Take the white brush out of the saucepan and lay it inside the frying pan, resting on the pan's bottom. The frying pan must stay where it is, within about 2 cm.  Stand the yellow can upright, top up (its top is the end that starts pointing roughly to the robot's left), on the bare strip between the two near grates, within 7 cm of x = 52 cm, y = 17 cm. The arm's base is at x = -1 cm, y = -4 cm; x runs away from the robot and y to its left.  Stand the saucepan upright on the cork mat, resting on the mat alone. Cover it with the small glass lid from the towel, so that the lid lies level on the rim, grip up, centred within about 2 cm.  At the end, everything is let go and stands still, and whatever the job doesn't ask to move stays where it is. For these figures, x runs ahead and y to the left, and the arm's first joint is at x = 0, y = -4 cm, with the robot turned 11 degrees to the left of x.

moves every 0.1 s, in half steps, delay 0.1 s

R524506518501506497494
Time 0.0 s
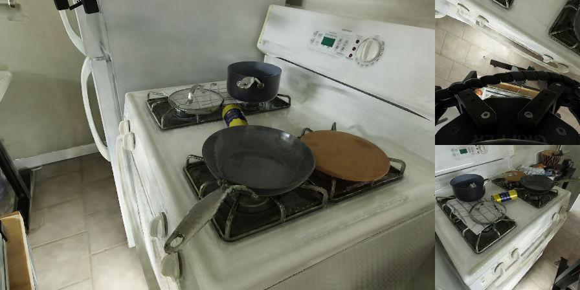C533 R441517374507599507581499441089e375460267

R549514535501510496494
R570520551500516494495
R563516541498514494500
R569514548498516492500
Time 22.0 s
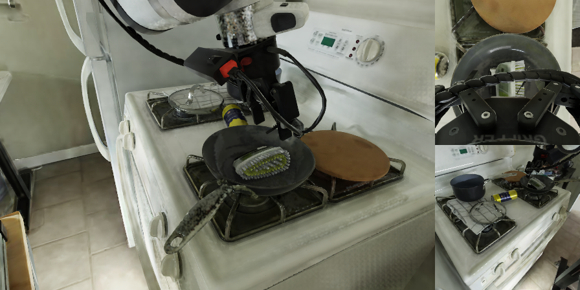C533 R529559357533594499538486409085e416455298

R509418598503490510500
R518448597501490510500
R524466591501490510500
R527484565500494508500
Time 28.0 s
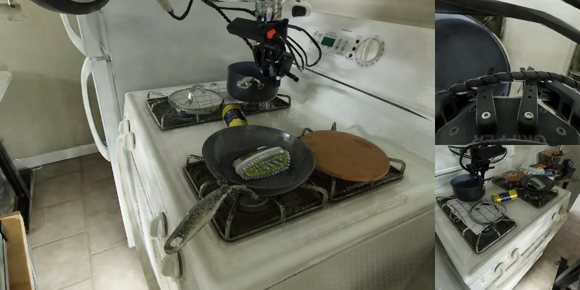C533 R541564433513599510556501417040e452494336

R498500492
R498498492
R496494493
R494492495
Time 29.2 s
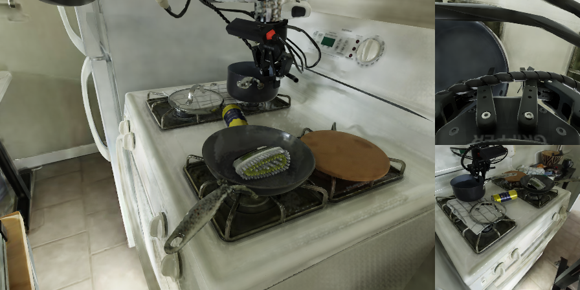C533 R540564432514598511556501417040e451492335

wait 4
R501500502500500500460
R501500502500500500460
R501500502500500500462
R501500502500500500471
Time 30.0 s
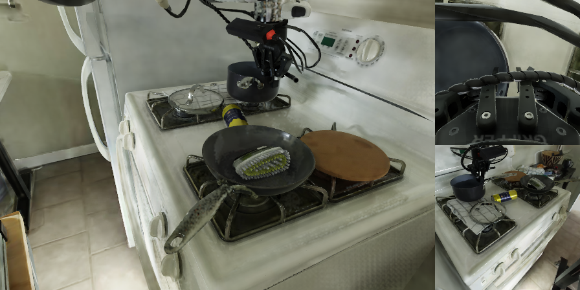C533 R540564432514598511556501417024e451492335

R503500501500500500481
R503500501500500500490
R503500501500500500494
R503500501500500500494
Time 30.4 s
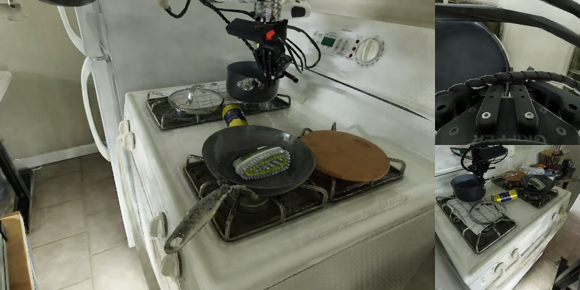C533 R540564432514598511556501417006e451492335

R503500501500500500494
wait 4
R503478501
R503454501
R501432502
R499412503
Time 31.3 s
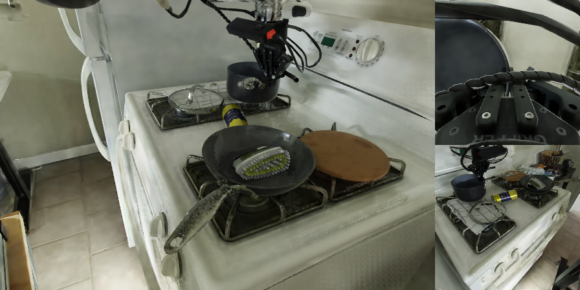C533 R541563432513599510556501417006e451493335

R497424503
R494442506
R492462507
R491474505
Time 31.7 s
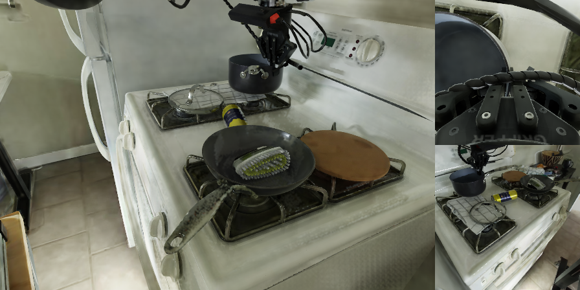C533 R542556431514598510555501417006e451493336

R491478505
R493480504
R495484504
R496490501
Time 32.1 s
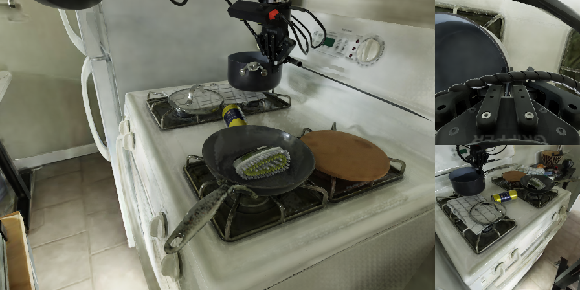C533 R541554432514598511556501417006e451493336

R497494499
hold
hold
hold
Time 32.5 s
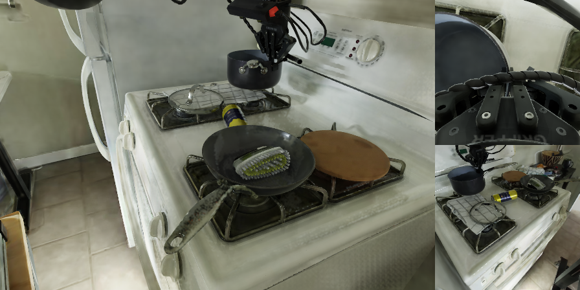C533 R541553432514598511556501417006e451493336

R513490473
R526478448501498502494
R538468425
R529470432
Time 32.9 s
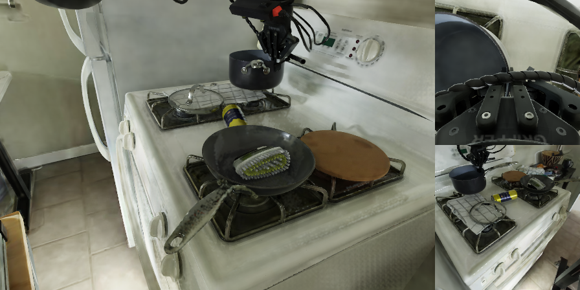C533 R543552430514598511557501418006e451492335

R524474428
R517482428501496504494
R517486419502496506494
R510490436502496506494
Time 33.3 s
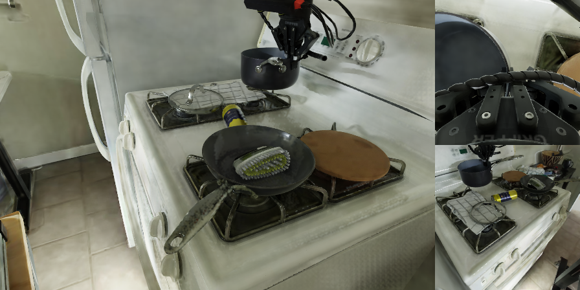C533 R551548419515598510558500418006e453490330

R512494431
R515498428
R519500421503496503494
R512500438
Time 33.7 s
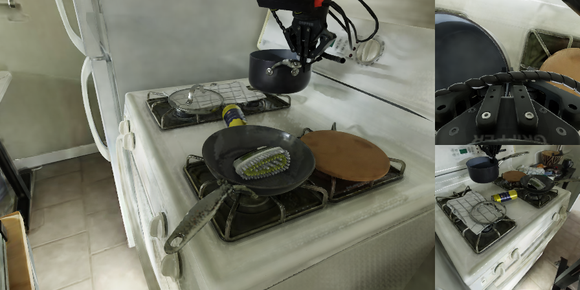C533 R556547409514599509559500419006e454487326

R517500434
R519500433
R525502425506498500494
R517502440506498500494
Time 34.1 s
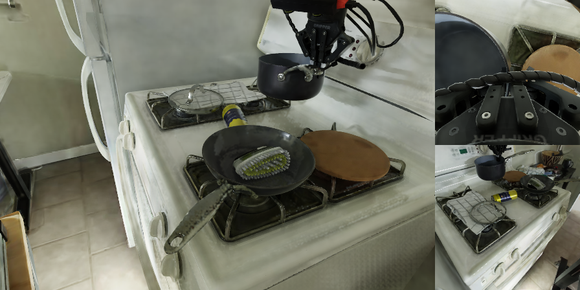C533 R561547398513599509560499420006e455485321

R520502435504498501494
R521500433
R527500425504496501494
R520500442506498500494
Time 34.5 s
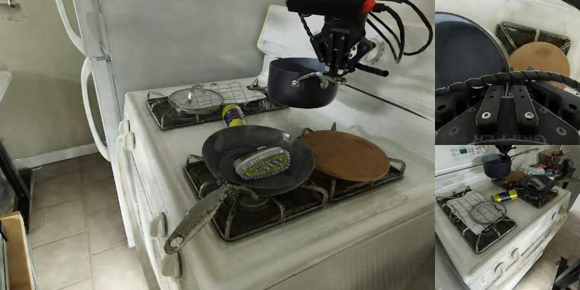C533 R566547388513599509561499421006e456483317

R522500437506498500494
R525500433506498500494
R529500426
R521500441
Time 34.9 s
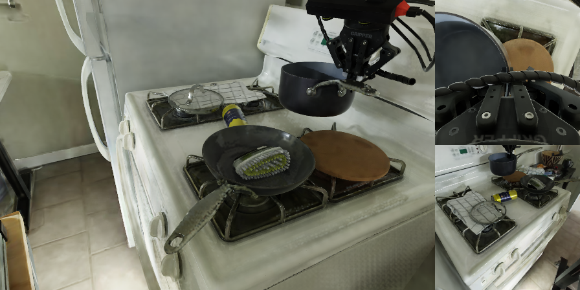C533 R571547377512599510562500422006e458483313

R524500436
R526500435504498501494
R532502427
R526502442
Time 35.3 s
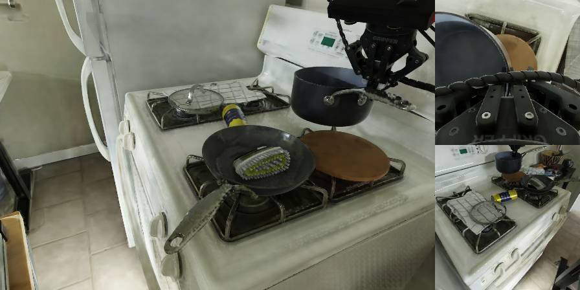C533 R576547367512599510563500423006e459483309

R530512441504498501494
R530522442
R528528449
R524544463
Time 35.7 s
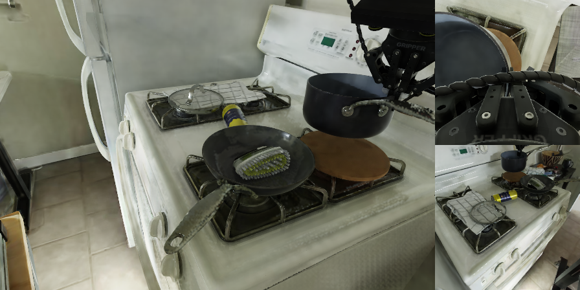C533 R580548357512599510564500423006e461484306

R519552481
R515554495
R509544503506500498494
R506538505
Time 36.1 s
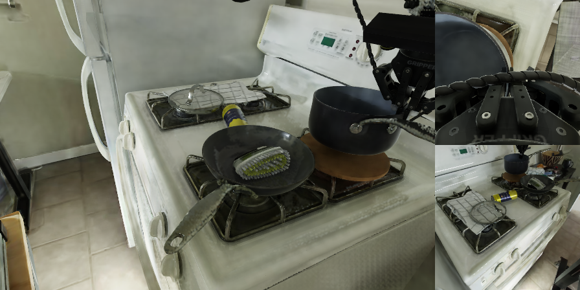C533 R583554352511599510565500424006e462485305

R503532503
R503528501
R502528499
R502528499
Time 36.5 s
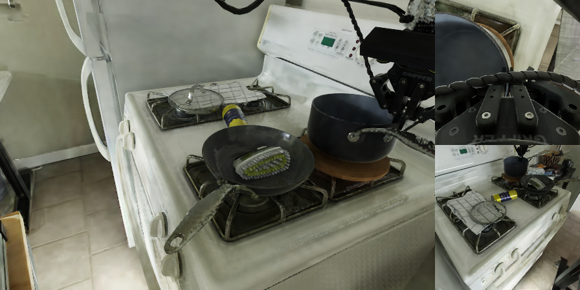C533 R583558353511599510565500424006e463486305

R502530499
R502528499
R502522499
R502516499
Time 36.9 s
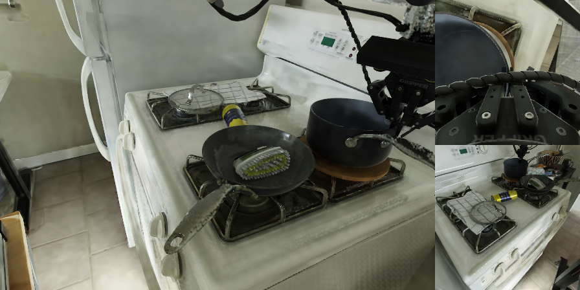C533 R583561353511599510565500424006e463486305

R504512499
R504512499
R501512497
R499510496
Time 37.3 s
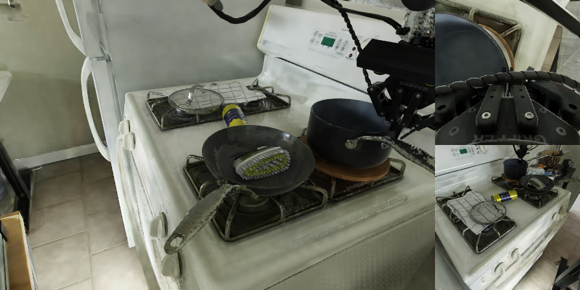C533 R583561353512599512565501424006e463486304

R497508497
R497506499
R498504501
hold
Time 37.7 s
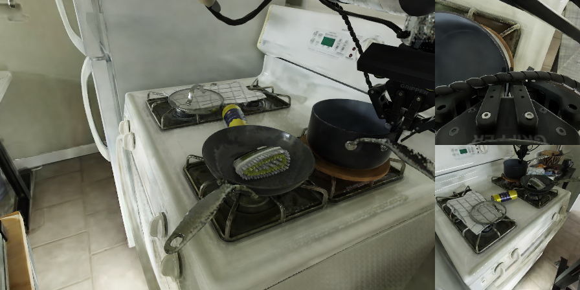C533 R584562353512598513565502424006e463486304

hold
hold
hold
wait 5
R498502501498500501539
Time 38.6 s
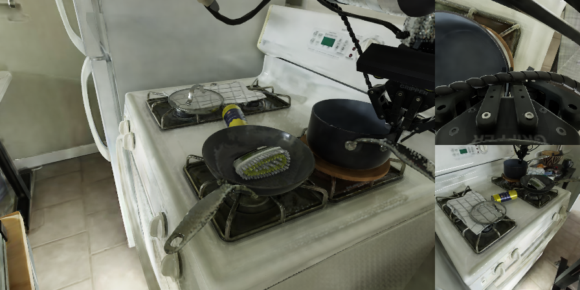C533 R583562353512598513565502424006e463485304

R498502501498500501539
R498502501500500500537
R501500496500502500528
R503500491500502500519
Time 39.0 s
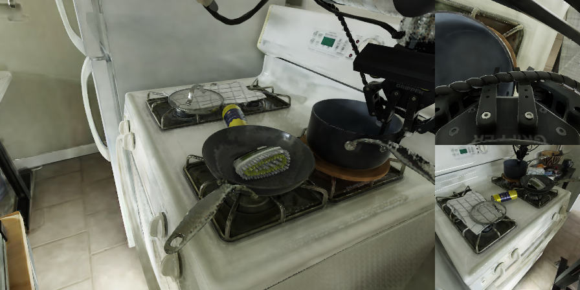C533 R583563354512598513565502424029e463485304

R505498490500502500511
R504498492
R503498495
hold
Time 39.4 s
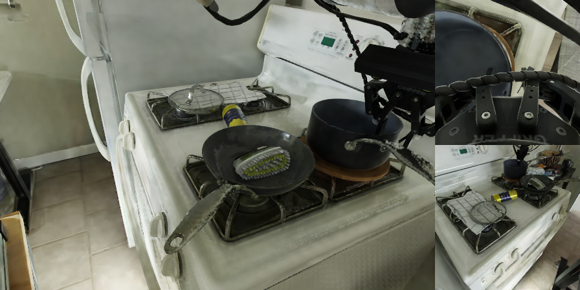C533 R583563353512599512565501424044e463486304

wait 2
R499498504
R499498504
R499498504
hold
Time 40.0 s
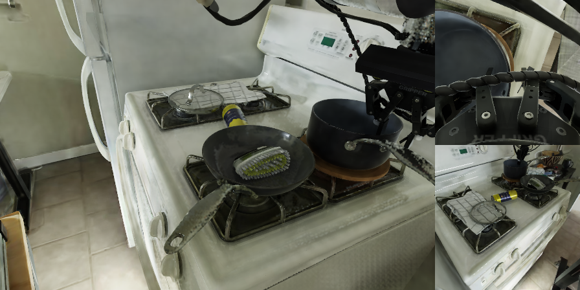C533 R583563353512599512565502424044e463486304

hold
hold
hold
R501450497
R500402500
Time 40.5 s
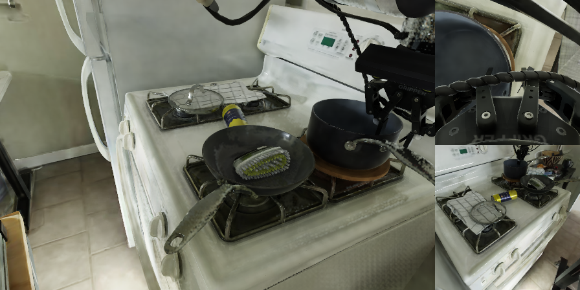C533 R583562353512598513565502424044e462485304

R474376517499496503500
R448368535497494503500
R428410552495492504500
R418456559493490504500
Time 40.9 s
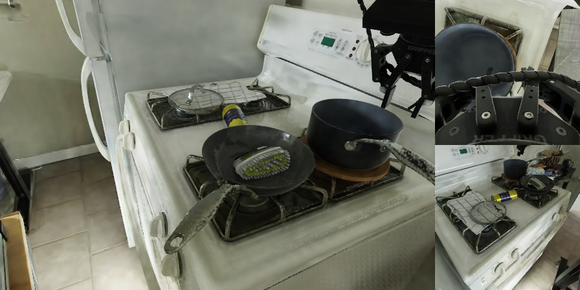C533 R581545356513598514566502425044e460482304

R414494560491488505500
R429514541492490507500
R427518535491492505500
R425516534491492505500
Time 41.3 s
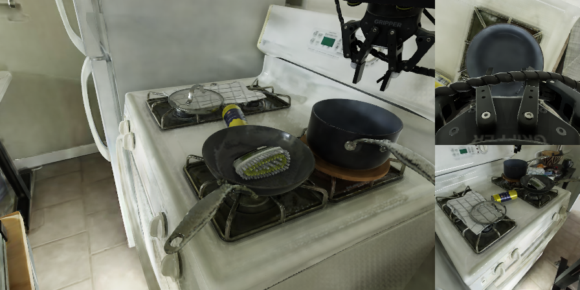C533 R571541366510599513570502428044e455477307

R418512540490490503500
R431508534492492500500
R430506537494492500500
R428508539494492500500
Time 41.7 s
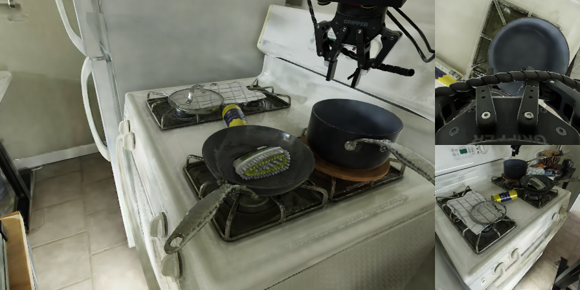C533 R561542373508599511573502432044e451474308

R423510543494490500500
R435510535494492500500
R433510535494492500500
R432512538494492500500
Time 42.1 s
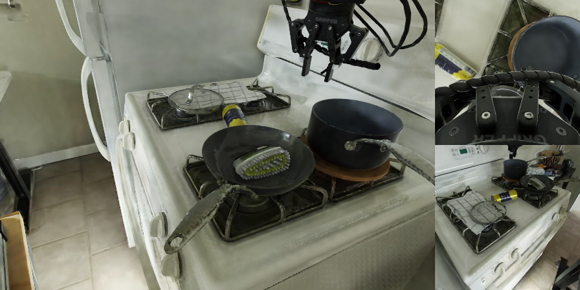C533 R551542381506599510576502435044e446471309

R428512543494490500500
R440512535495492497500
R438512538495492497500
R435512539495492497500
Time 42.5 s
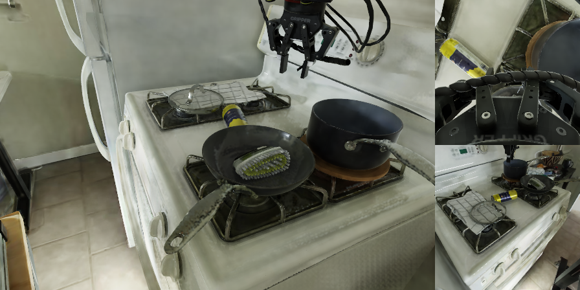C533 R541543389504600508579502439044e443469311

R428514543494490500500
R442512535496492499500
R440512535496492499500
R438512538496492499500
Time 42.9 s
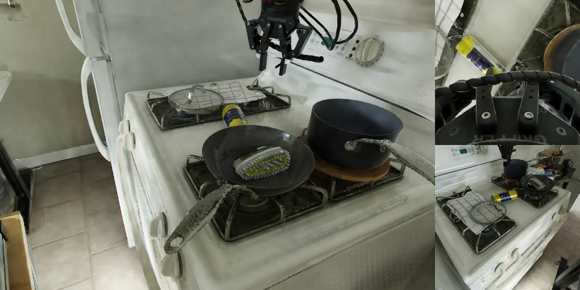C533 R531545396503600507582502443044e440468312

R432514544493492498500
R444512536495494497500
R440512537495492497500
R439510540496492499500
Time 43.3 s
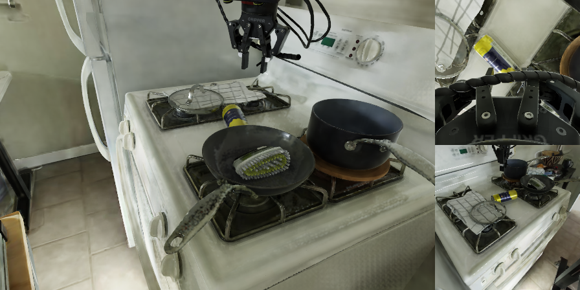C533 R522546404502600505584501446044e437467314

R432512544496490499500
R446510536496492499500
R442512537494492500500
R441512539494492500500
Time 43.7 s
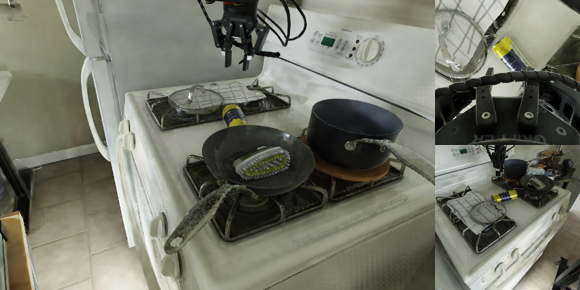C533 R512547411501600504587501450044e435467316

R432514544494490500500
R444512536494492500500
R443516539494492502500
R442520541492492502500
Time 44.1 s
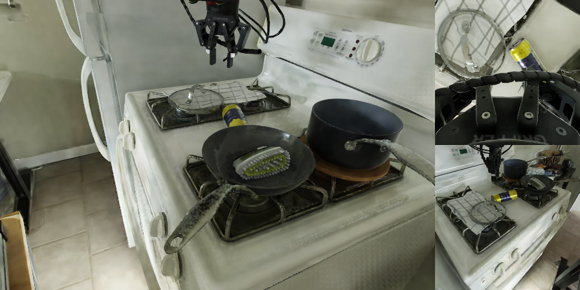C533 R503548418501600504589500454044e433467318

R438524544492492502500
R447524539492494502500
R457532536494496502500
R469534528
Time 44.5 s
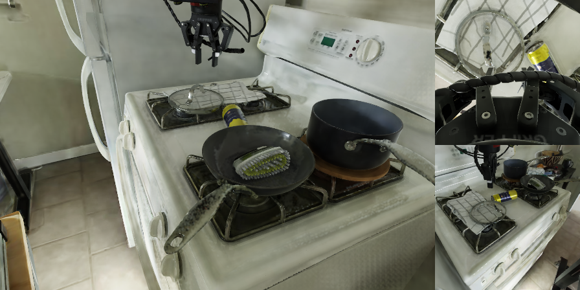C533 R493549425501600502591500458044e432467321

R477536526
R482534522
R486532521
R489528520498498501500
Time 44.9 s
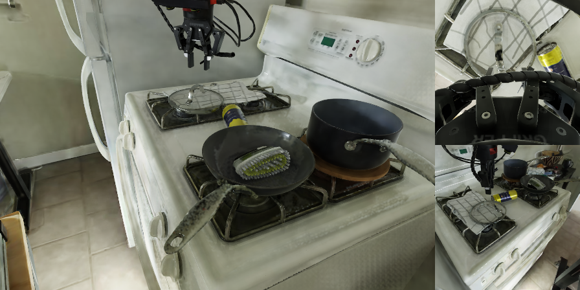C533 R488553428500600500591500459044e432468323

R491526519
R493524519
R494522521
R494522521
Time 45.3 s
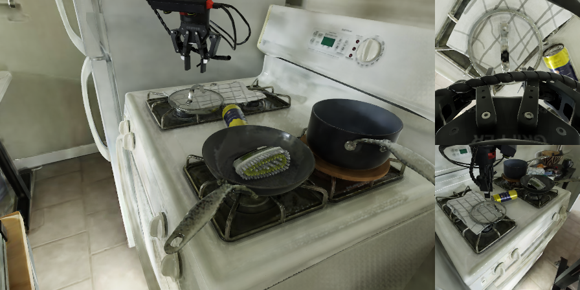C533 R486555429499600499591500459044e432469324

R497520518
R500516515
R504514511
R505512509
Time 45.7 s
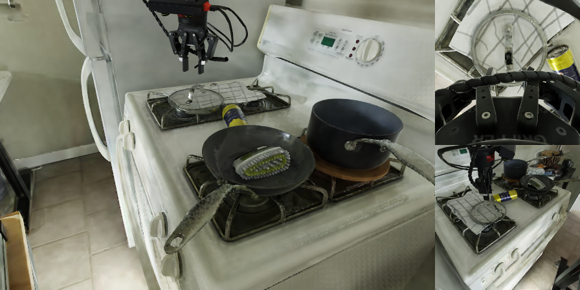C533 R485556430499600499591500459044e433469325

R507512508
R507512508
R505512509
R504508507
R504504505
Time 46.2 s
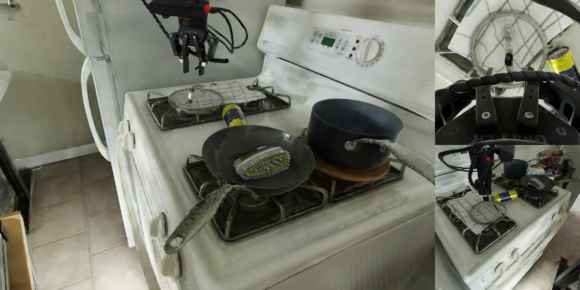C533 R485558431500600499591500459044e433470325

R505498503
R505496503
R504496501
hold
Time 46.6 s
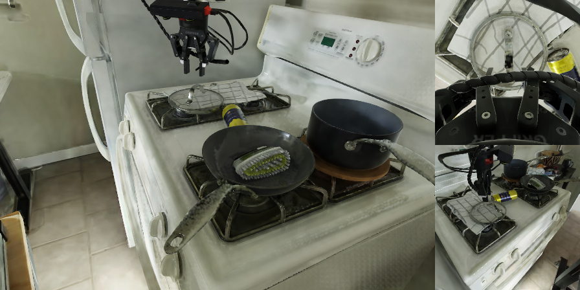C533 R485558432500600500591500459044e433470326

hold
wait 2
R497520499
R497534499
R497546499
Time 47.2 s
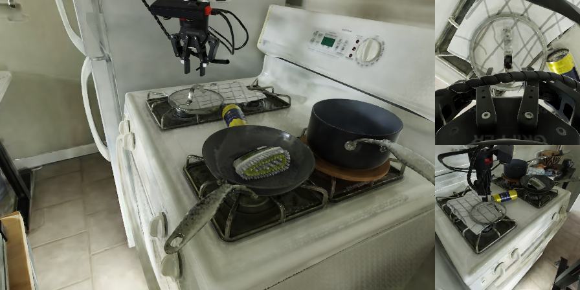C533 R486559432500600500591500459044e434471326

R499540498
R499536496
R498530494
R498526494
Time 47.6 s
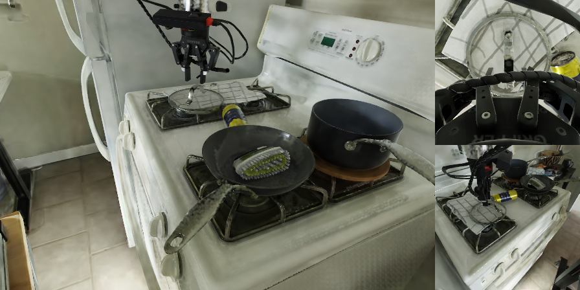C533 R486564432499600499591501460044e435472327

R496526493
R496524493
R496524493
R496524493
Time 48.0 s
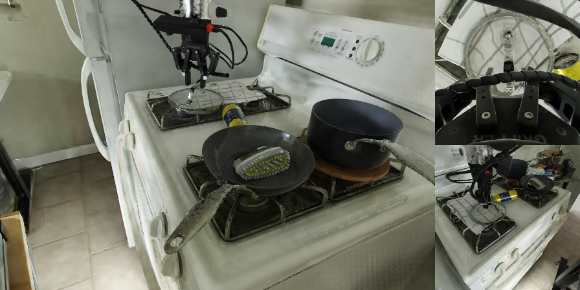C533 R486567432499600499592501460044e436473328

R498520492
R498514492
R498510492
R498506494
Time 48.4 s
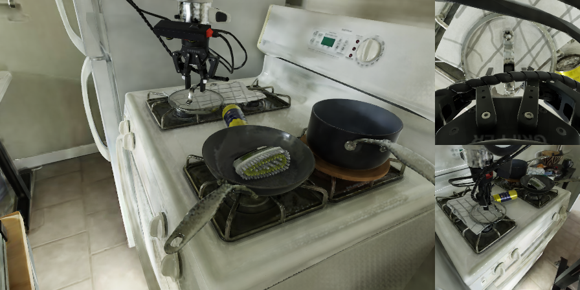C533 R486570432499600499592501460044e436473328

R496504495
R496502493
R498500492
R498496492
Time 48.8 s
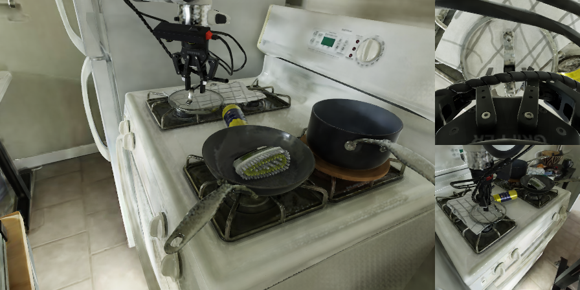C533 R486571433499600499591501459044e436473328

R500494492
R500492492
R500494494
R501496496
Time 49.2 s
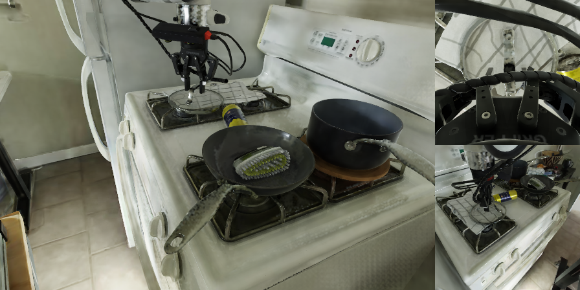C533 R485571432500600499591500459044e436473328

hold
hold
hold
hold
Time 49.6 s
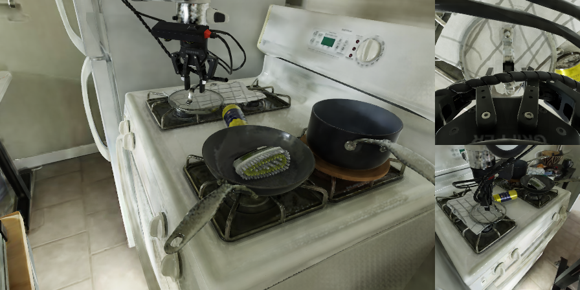C533 R485570431500600499591499459044e435472327

R499502504
R499502504
R497502505
R497502505
R497502505
R497502505501500502460
R497502505501500502460
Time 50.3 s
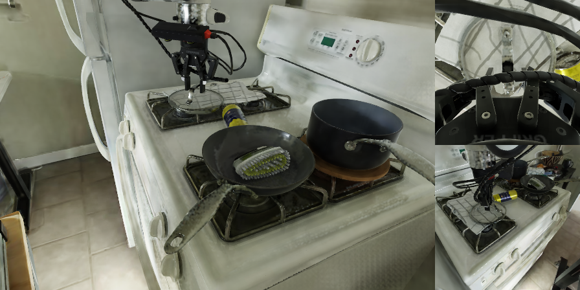C533 R486570431500600499591499459043e435472327

R499502504500500500460
R499502504500500500467
R499502503500500500477
R499502503500500500484
